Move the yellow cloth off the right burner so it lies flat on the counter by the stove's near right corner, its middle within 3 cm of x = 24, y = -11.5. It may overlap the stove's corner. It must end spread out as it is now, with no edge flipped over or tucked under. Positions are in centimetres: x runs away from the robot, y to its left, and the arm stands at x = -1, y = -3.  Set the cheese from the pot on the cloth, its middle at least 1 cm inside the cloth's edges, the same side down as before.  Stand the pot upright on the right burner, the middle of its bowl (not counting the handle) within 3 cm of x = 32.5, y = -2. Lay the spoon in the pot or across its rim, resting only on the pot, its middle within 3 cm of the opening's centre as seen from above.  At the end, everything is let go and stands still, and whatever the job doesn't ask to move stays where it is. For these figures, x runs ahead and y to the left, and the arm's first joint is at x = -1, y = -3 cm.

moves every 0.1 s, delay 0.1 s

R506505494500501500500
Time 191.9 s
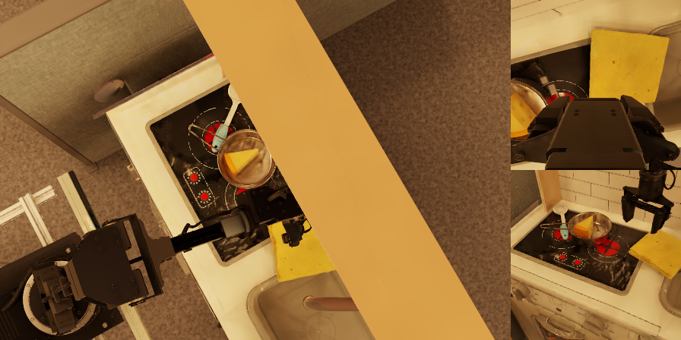C582 R507809276496600496474503596056

R513506487502503499500
R517508484502504498500
R518507482502504497500
R516504485502503497500
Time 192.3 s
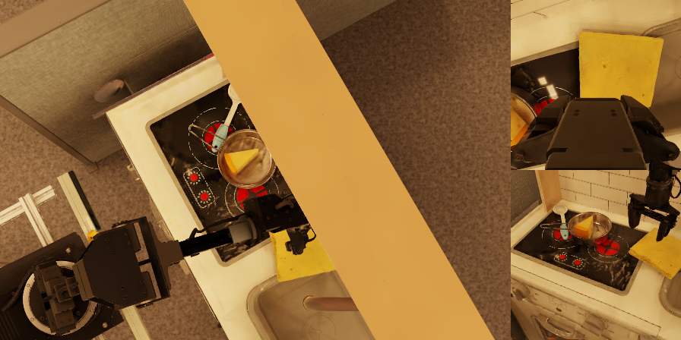C582 R509812272495600496477503597056

R513503488502503498500
R512501491502502498500
R509501494502501498500
R507503496
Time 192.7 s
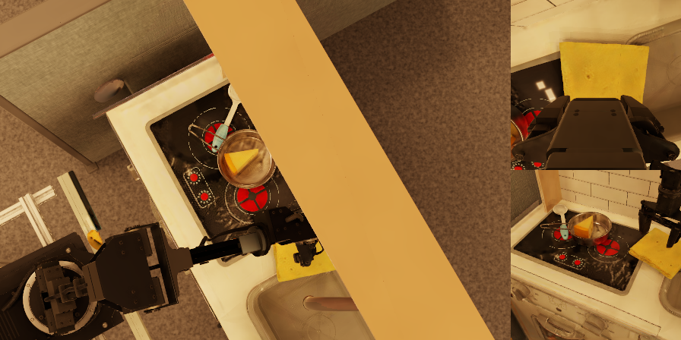C582 R512815269495600496479503598056

R507503496
R507503496502501498500
R507503496502501498500
R506501497
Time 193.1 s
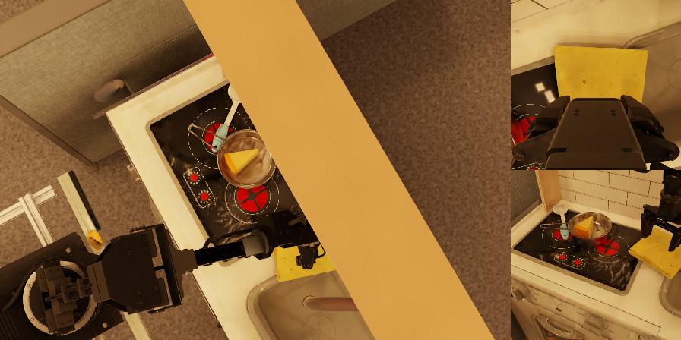C582 R513817268496600497480502598056

R505498498
R505496499
R505496499
R505496499
R505496499
R505496499
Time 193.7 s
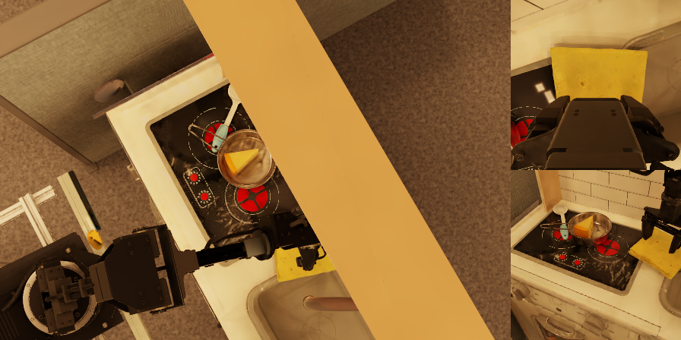C582 R514818268496600497480502598056

R504497498
R503497499
R504497499
R503498499
R504497499
R503497499
R503497499
R503497499
R503497499
R503497499
R503503499
R503510499
R498512498
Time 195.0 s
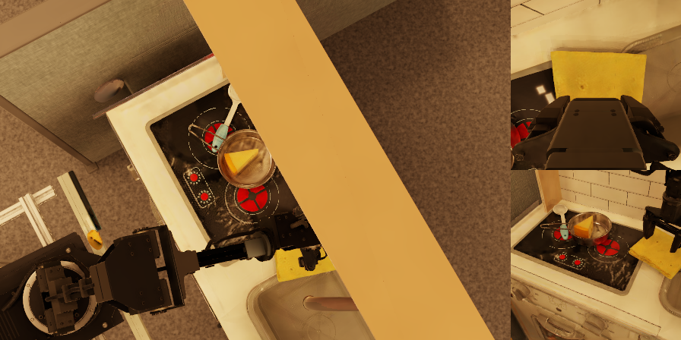C582 R515819268498600498480502598056

R493512497500499500500
R481507495500496501500
R472501493501493500500
R466499492502492501500
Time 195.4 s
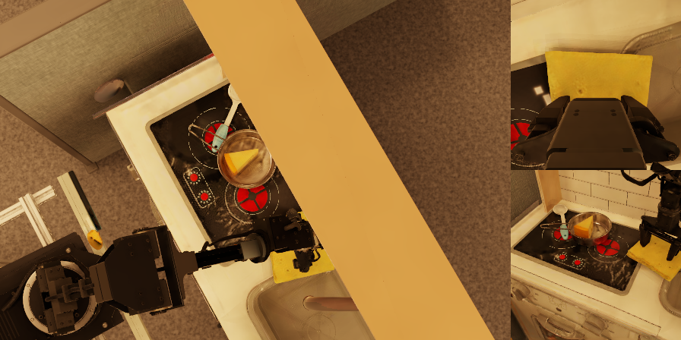C582 R511822267499600498476501597056

R465499491503493502500
R465499491504494502500
R467499492503494501500
R479499494502497501500
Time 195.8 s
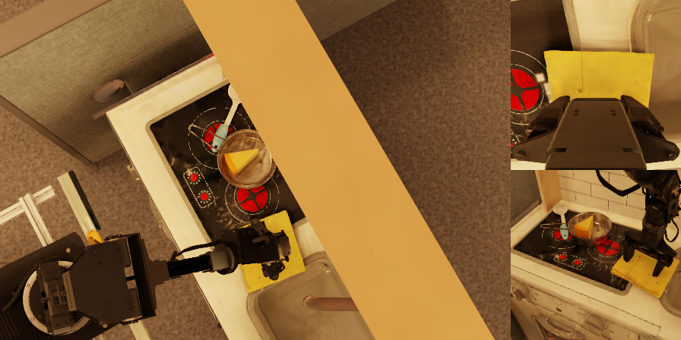C582 R497823264497600502465497594056

R483499496502497500500
R482500495501497500500
R480500495501497501500
R484500496501497501500
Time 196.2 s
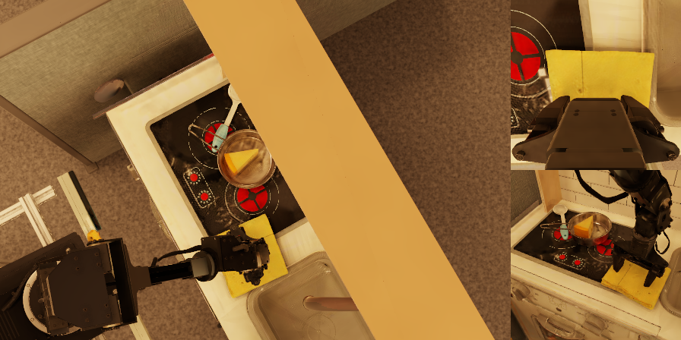C582 R490823262497600504460495592056

R486500496
R489500497500499501500
R490499497500498501500
R490500498
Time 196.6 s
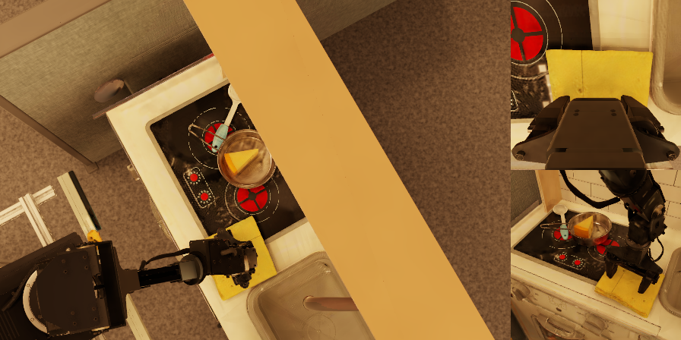C582 R486823261496600504458494590056

R491500498500499500500
R491500498500498500500
R493500498
R496500499
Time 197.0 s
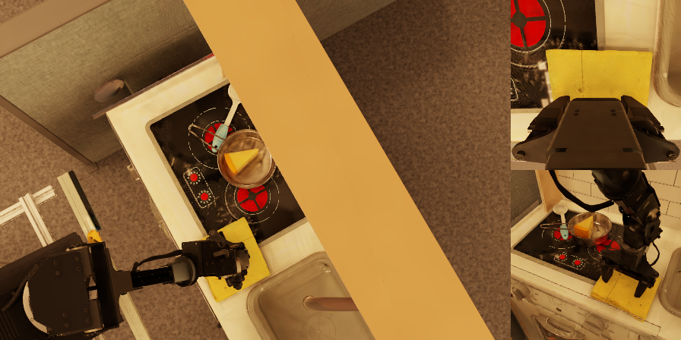C582 R483823260496600504456495589056

R497500499
R498500499
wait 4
R499488500500500500484
R499476500500500500484
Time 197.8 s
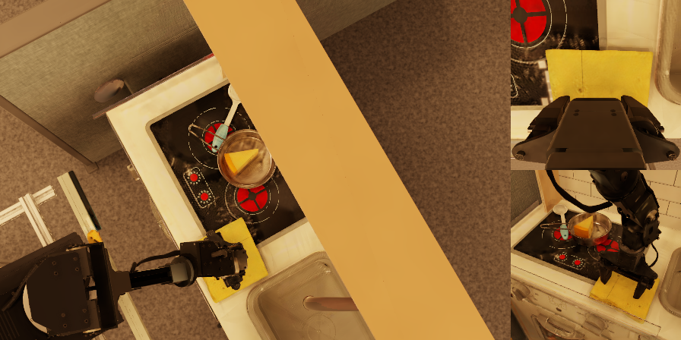C582 R482823260495600504455494589053

R500465501499500499491
R504457503499501497500
R509467517498500496500
R511480530498499496500
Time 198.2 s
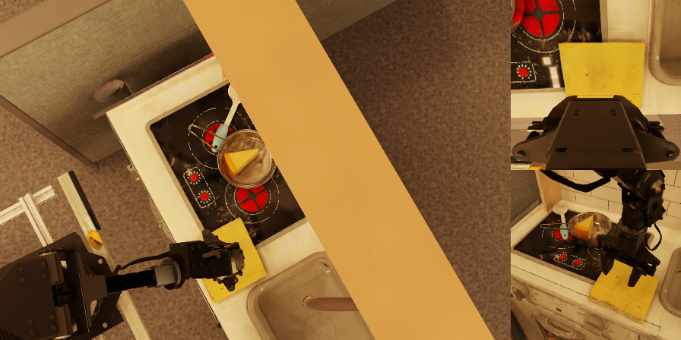C582 R481811261494600504458494591041

R507489533499497498500
R506495534499497500500
R507498536498498500500
R507500536498497500500
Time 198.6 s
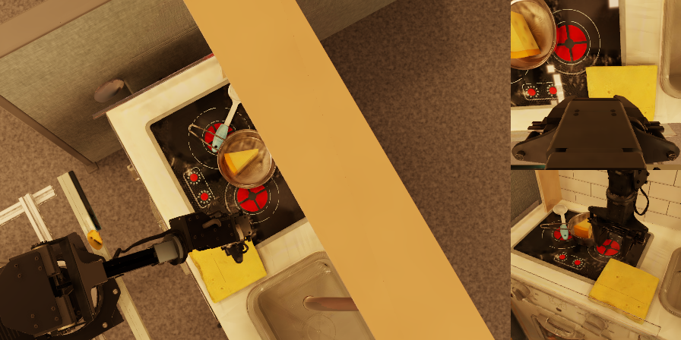C582 R485807272497600504459496591041

R505500536498497500500
R506499538498498499500
R506499536498497499500
R504500533498497500500
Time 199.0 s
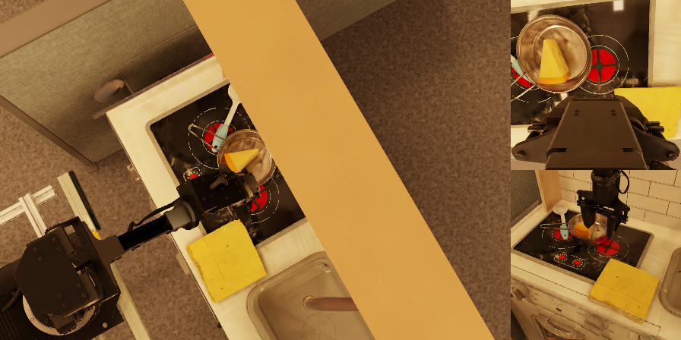C582 R488807286498600502459497591041

R504500528
R503500523
R503499518
R502499515498499499500
